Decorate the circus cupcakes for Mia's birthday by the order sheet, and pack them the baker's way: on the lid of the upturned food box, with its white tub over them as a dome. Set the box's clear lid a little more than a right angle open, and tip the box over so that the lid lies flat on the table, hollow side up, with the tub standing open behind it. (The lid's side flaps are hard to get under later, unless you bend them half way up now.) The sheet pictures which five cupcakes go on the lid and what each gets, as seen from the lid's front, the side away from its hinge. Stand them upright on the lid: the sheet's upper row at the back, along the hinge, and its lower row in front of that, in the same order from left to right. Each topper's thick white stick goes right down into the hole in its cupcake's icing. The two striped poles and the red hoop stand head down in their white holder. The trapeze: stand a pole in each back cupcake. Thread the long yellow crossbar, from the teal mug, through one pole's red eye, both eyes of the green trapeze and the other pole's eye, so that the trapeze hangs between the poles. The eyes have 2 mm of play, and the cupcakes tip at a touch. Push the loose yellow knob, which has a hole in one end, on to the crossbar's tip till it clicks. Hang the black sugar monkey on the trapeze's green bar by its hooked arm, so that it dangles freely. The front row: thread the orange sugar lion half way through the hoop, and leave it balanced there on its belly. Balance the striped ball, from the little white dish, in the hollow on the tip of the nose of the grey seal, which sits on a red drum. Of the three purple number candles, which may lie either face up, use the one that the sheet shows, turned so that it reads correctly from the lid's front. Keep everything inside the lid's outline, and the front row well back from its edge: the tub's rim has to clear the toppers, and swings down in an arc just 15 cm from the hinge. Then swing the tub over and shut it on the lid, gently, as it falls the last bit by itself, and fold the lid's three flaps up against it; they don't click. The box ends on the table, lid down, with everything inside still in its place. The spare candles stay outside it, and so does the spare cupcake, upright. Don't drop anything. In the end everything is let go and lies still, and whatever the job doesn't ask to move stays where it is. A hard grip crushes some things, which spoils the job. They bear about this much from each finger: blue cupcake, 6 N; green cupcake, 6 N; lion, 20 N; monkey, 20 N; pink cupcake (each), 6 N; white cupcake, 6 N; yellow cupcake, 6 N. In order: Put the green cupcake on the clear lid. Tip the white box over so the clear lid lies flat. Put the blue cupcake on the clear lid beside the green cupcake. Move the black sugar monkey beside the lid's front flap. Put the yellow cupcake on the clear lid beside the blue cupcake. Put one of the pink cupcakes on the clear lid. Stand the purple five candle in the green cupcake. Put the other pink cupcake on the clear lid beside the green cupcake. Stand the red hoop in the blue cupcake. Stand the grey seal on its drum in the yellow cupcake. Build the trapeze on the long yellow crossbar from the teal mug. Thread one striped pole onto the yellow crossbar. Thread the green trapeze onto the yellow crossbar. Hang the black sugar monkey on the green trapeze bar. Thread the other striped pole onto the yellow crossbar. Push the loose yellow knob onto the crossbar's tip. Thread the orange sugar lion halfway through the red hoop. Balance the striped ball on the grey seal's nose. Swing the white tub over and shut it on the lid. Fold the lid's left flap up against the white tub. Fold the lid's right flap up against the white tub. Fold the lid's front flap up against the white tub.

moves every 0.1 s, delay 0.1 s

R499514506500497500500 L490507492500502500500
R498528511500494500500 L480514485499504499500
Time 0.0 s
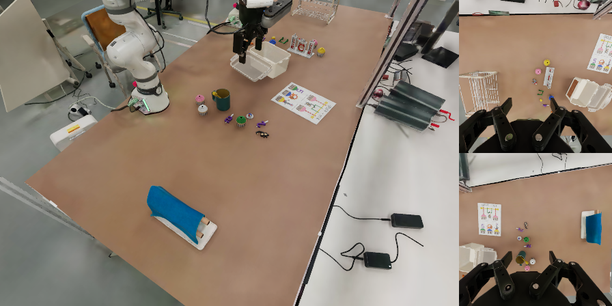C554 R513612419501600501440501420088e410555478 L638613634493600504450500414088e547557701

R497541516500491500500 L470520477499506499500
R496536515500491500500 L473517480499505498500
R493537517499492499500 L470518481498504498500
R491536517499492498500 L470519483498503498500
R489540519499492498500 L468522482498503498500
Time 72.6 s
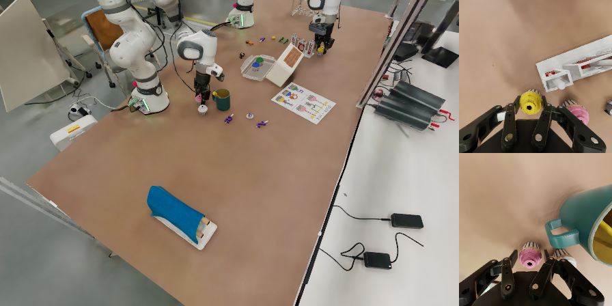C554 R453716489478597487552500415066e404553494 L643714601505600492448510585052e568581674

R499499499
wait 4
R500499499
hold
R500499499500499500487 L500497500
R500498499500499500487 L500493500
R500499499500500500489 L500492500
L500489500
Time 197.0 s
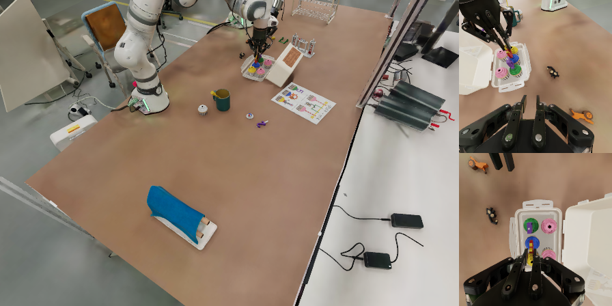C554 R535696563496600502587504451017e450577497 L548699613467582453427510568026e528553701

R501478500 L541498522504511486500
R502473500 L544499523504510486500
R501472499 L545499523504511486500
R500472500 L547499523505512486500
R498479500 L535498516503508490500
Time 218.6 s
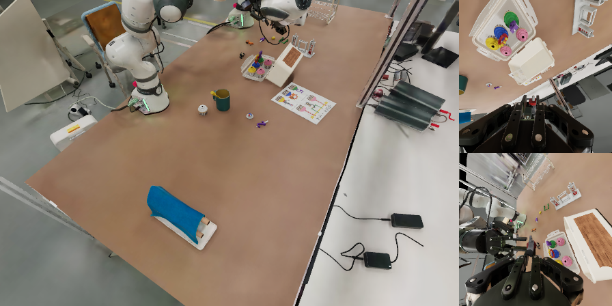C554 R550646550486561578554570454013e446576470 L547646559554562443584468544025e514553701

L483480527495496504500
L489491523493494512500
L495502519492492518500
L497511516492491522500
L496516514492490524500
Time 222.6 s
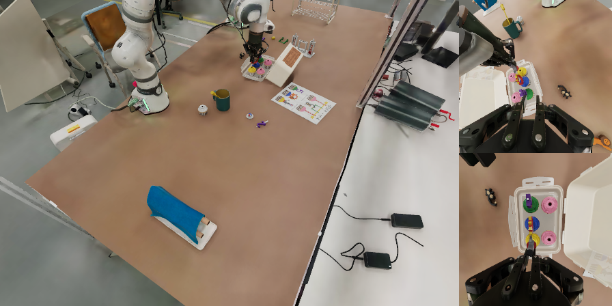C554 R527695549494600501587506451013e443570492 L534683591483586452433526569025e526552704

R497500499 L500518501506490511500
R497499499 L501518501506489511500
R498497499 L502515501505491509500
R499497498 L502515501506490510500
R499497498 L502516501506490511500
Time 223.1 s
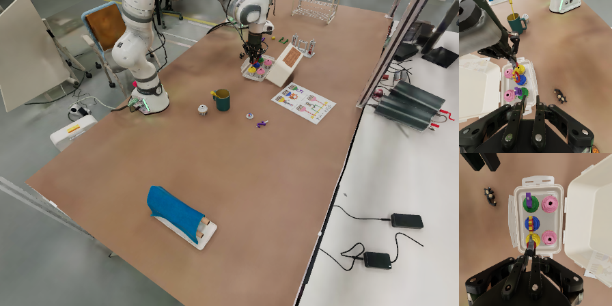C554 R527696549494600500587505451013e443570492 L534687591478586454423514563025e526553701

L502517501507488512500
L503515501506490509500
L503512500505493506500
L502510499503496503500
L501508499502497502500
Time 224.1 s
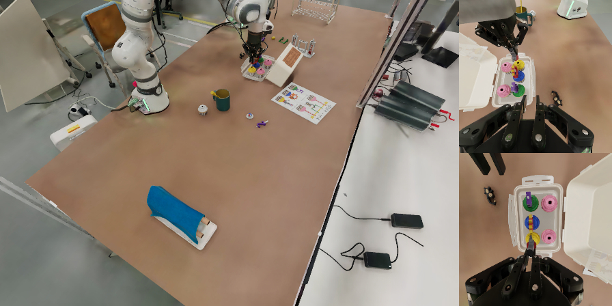C554 R526695548495600500587504451013e442569492 L534691592472586457416500554025e525554697

hold
hold
L498498500
L498498500
L499498501
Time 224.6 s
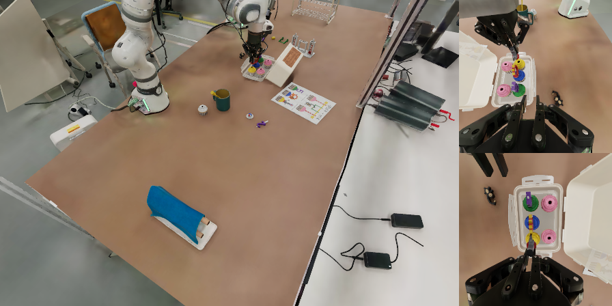C554 R526695548495600500587504451013e442569492 L534692592472586457416500554025e525554696

hold
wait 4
R501503501
R501504502
R501506502
R502507502
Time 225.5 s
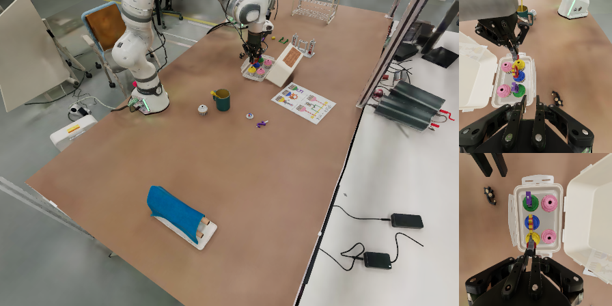C554 R526695548495600500587505451013e442569492 L534691592472586457416500554025e525554696

R503508502
R503509502 L500501502
R503507502 L500501502
R503505502
R504505501
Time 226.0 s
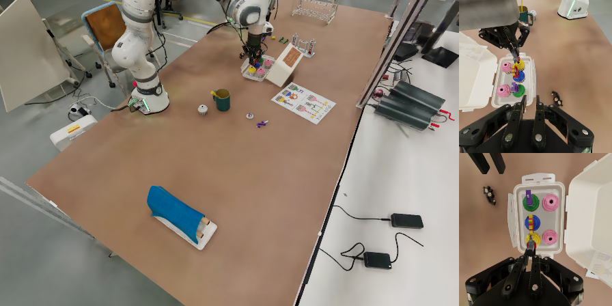C554 R526697548494600501587506450013e443570492 L534691592472586457416500554025e525554696

R504505501
R503506501
R503506500
R503507500
R503507500
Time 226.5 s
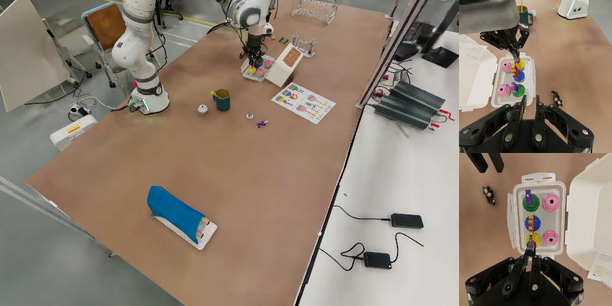C554 R526698549494600501586506450013e444571492 L534691592472586457416500554025e525554697

R503506500
R503504500
R503503500
R503502500
R502502500
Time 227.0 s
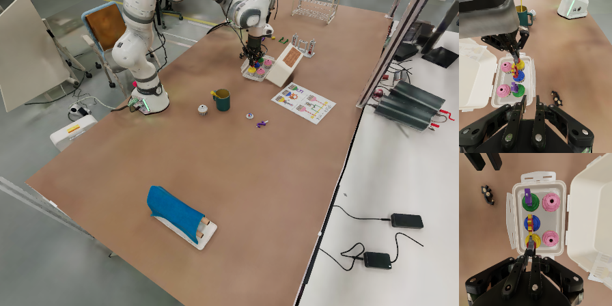C554 R526700548494600501587506450013e444571492 L534691592472586457416500554025e525554697

R502501500
hold
hold
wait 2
R500503500502500499490
R499505499503499498490
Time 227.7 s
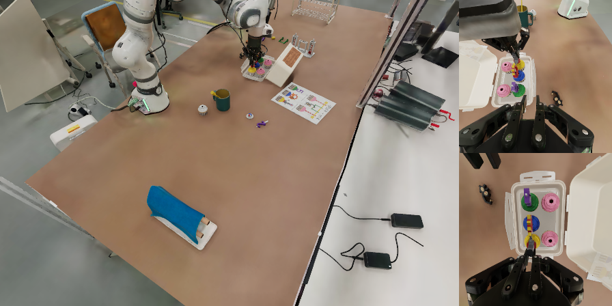C554 R527700548495600500587505451013e444572492 L534691592472586457416500554025e525554697

R498505499502499498490
R496505498
R496503497
R496501497
R496501497
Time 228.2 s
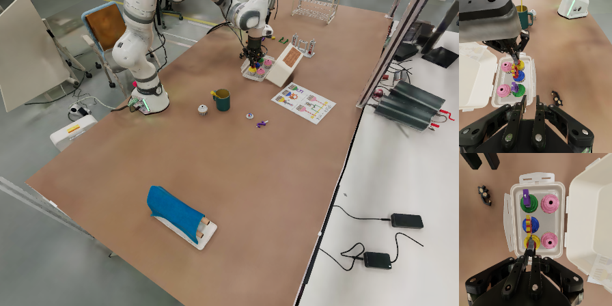C554 R527701549496600502587504451013e445572492 L534691592472586457416500554025e525554697

R496501497
R496500497
R497499498
R497498498
R498497499
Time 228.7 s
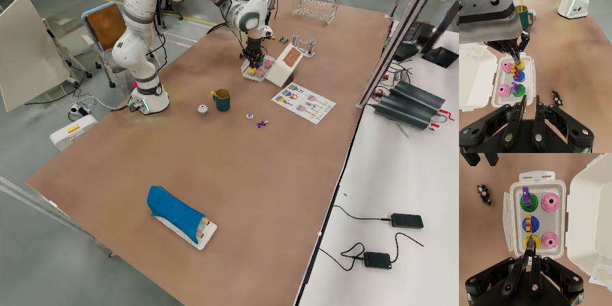C554 R527702548497600502587504450013e445572491 L534691592472586457416500554025e525554697

R498496499
R499496499
R499496499
R499498499
R499499500
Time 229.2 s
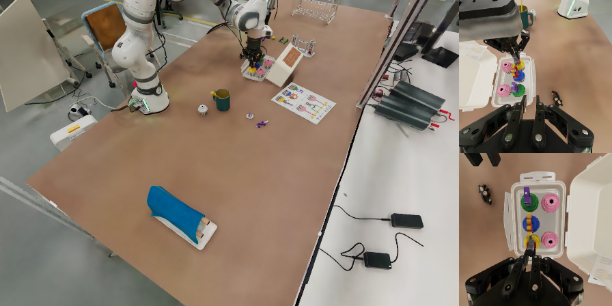C554 R527702548497600502587504451013e444571491 L534691592472586457416500554025e525554697

hold
hold
hold
R499500500500500501514 L509489502500499501500
R499500500500500501509 L518477505500498501500
R499500500500500501509 L523468507499497502500
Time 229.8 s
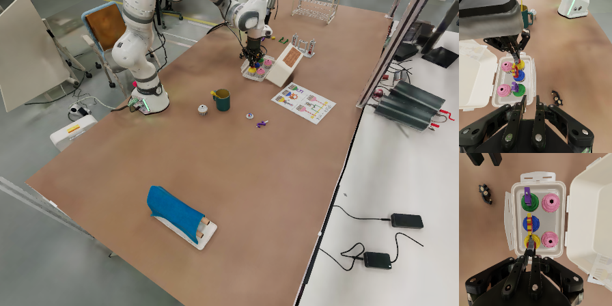C554 R526701548497600502587504451017e444571491 L535691592473586458416500554025e525554698

L526466509499490507500
L525469512499483512500
R500489500 L521476513500480515500
R500477499 L517482513500478517500
R500466498 L515486511501478519500
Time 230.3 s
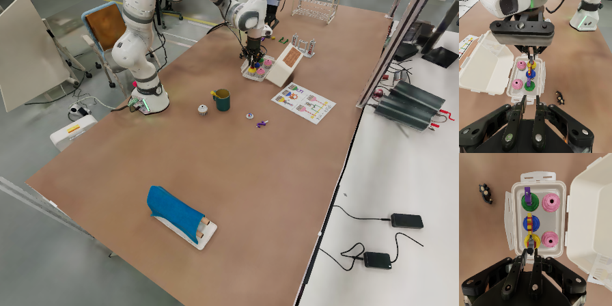C554 R526701548497600502588504452022e443571491 L546681594475584452408494538025e530552708

R500458498 L515487510501478520500
R492462486 L514489508500481519500
R485468476500501501500 L513490506500483517500
R477476465499501501500 L511490505499484516500
R478484469 L506492503499489513500
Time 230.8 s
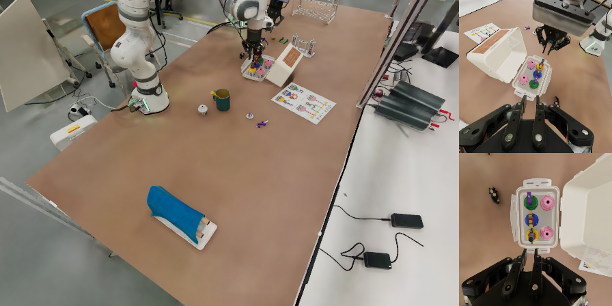C554 R525689544497600502588504452022e436565490 L553677598473580447404477514025e533552715

R475487468 L506493502499489513500
R473487467499501500500 L507493503499489513500
R472486464 L510493503499487514500
R478487470 L508493502499490512500
R478487469499502498500 L509493502499490513500
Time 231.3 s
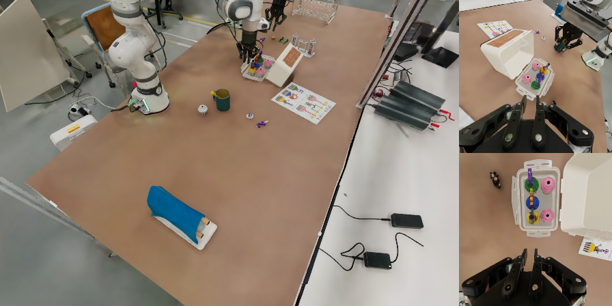C554 R517685531494600500587505451022e425559491 L557675599472578443406466499025e534552717

R477487468 L510492502499489514500
R475487464 L512492503499487515500
R480489471 L510492501498490512500
R481488469499501497512 L510492501498490513500
R480488468499501497512 L510492501498489513500
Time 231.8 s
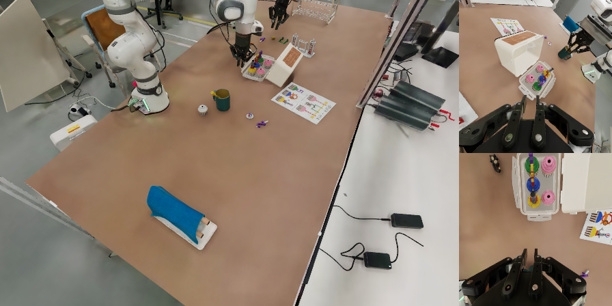C554 R508683518493600499587505450023e413555494 L561674601471575440412455486025e534552719

R478488464499501497510 L513492501498488515500
R483489470500501497500 L511493500498490512500
R482488468500501497500 L512492500498490513500
R481488467500500497500 L513492499498489514500
R479488463 L515491499498488515500
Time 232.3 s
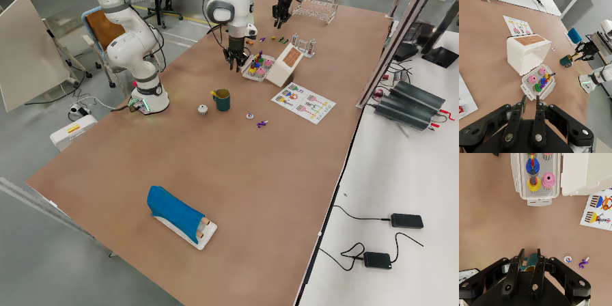C554 R501681506494600497586504450034e402553498 L565674603471572437420445474025e535552721

R483489471 L513491497498490512500
R482489470 L515491497498490513500
R480489469500501498500 L515491496498490514500
R477489465 L518491497498489515500
R482490472e474501503 L517493497498491512500
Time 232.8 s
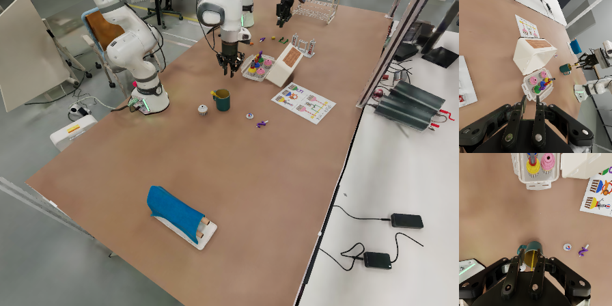C554 R493679493494600496586503450034e393553502 L569673605469569434433435464025e535552722

R482490471e474501503 L518494496498490512500
R481491471500500498500 L519495496498490513500
R478492467 L521495496498489514500
R482493474 L519496496499491512500
R481494471499500498500 L521497496499491512500
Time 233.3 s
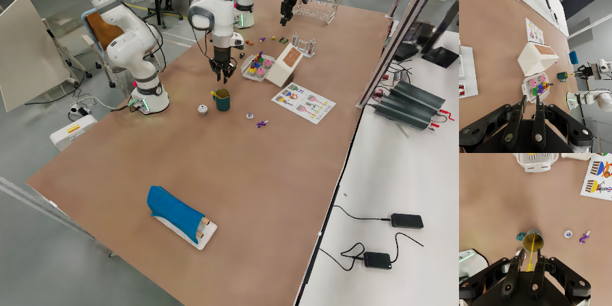C554 R485678480495600496586503448034e386554503 L574671607468564430447427456025e536553722

R481496467 L521497496499490513500
R478498461498500498500 L523497496499489514500
R484498467497500498500 L521498495499491511500
R492497478497500498500 L525498496499489514500
R500495489498499498500 L529497497499487518500
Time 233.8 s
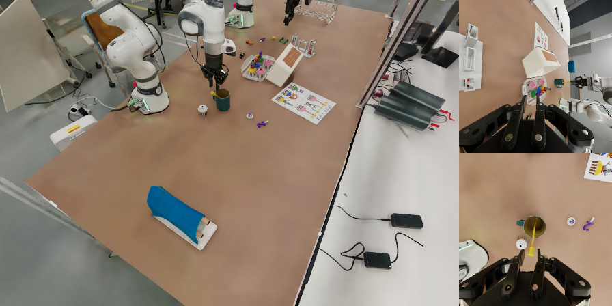C554 R476679469494600496585503447034e381554505 L579671609468561428464421450025e537553720

R505495494498498497500 L534498499499485521500
R507495495498498497500 L537499500500484523500
R507495495499499498500 L539500499500484523500
R507495495499499498500 L539501498501484523500
R507496496 L539502497501484523500
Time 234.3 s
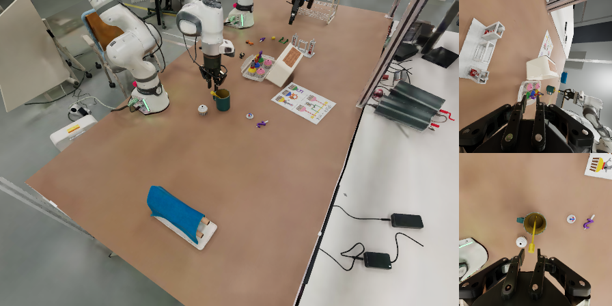C554 R475679468494600495585502447034e379555506 L587671612466553422496417445025e538553714

R506496498 L539503497501485523500
R505497500 L539504497500485524500
R504498501 L540504497500486524500
R503499502 L540506497500486523500
R501500502 L540506497501487523500
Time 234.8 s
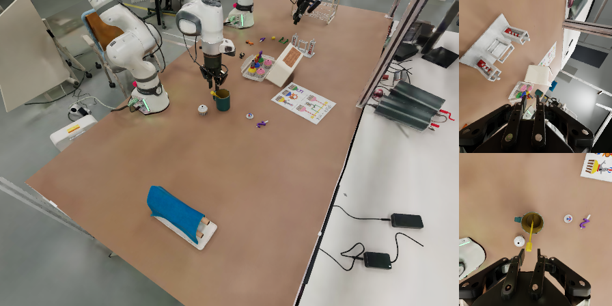C554 R477678467496600494585500448034e379555506 L596672613466545417532423445025e542555702

L540507496501487523500
L539507496500488523500
L538508495500488524500
L537509494500489524500
L535510493500490524500
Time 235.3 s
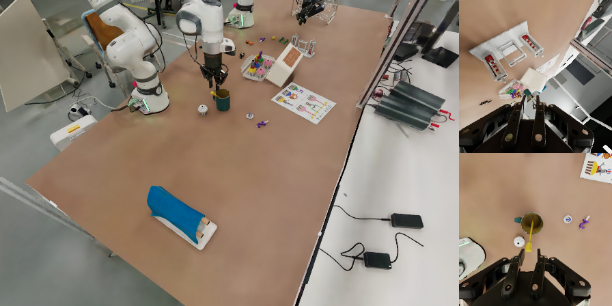C554 R477677467496600494585500448034e379555506 L605675615466537413564441450025e549561690

L535510492499490524500
L534511492499491524500
L533511492499491524500
L532511491499492524500e530534471
L531511491499492524500e529534474
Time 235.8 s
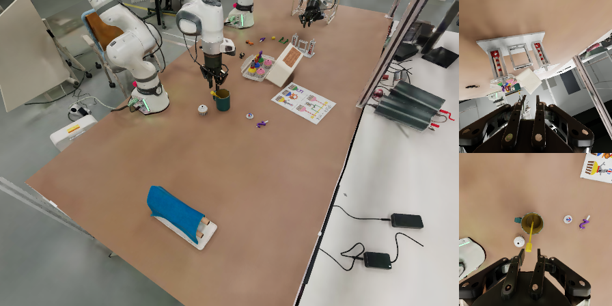C554 R477678467496600494585500448034e379555505 L613679616467529410585469458025e558568682

L530512490499492524500
L529514490498493524500
L527516488497495517500
L526517488497497509500
L523516488497498504500
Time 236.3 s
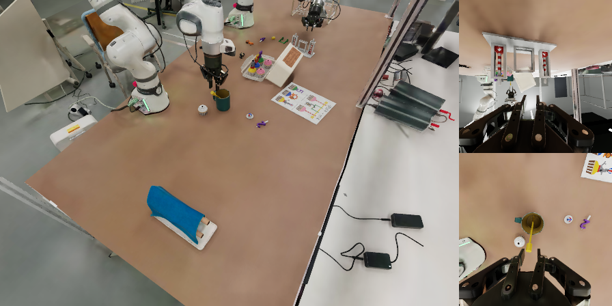C554 R477678467496600494585501448034e379555505 L619684614468521408594498466025e566577676

L521513488496499501500
L519509488496499499500
L518507490495499499500
L518505491495499498500
L517505491495499498500
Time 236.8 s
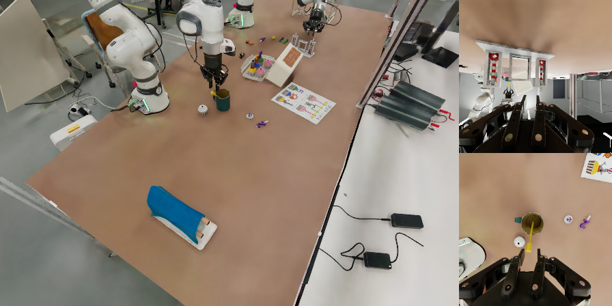C554 R477678467496600494585501448034e379555505 L622690612467521408594503467025e570583673

L517505492495499498500
L516503492495499498500
L515501493495499498500
L514498494495499497500
L513497494495499497500
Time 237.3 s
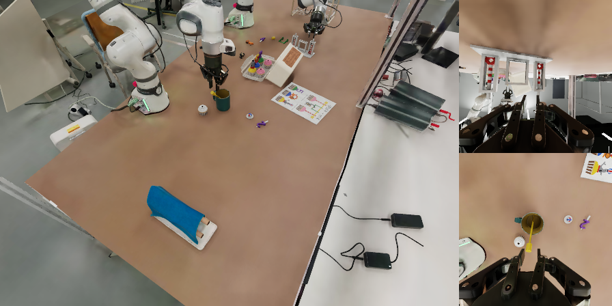C554 R477678467496600494585501448034e379555505 L623693611468520408595504468025e571586672

L512496494495499497500
L512496494495499497500
L510498496496500497500
L506500498498500498500
L503501499
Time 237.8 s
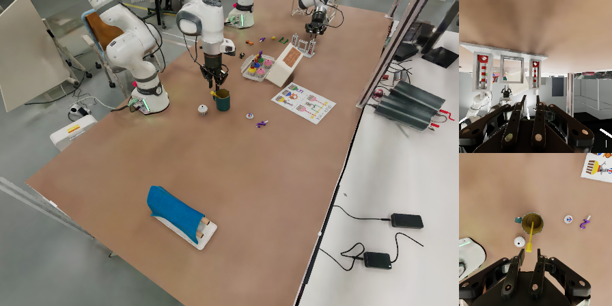C554 R477678467496600494585501448034e379555505 L626691610469518407595502469025e572587671

hold
hold
hold
hold
hold
